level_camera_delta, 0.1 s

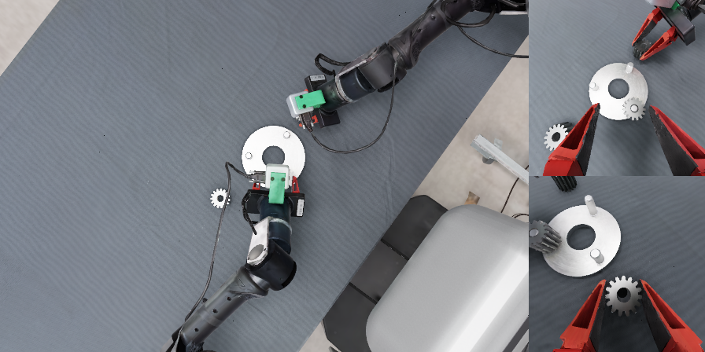R 82 1013 187, -59 78 -20, -31 1 95, 42. L 27 957 39, 6 76 65, 100 -2 -6, 63. Camera 1037, 0 100 5, 100 0 0

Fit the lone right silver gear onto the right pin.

R488457490501500503458 L432500480499496501501
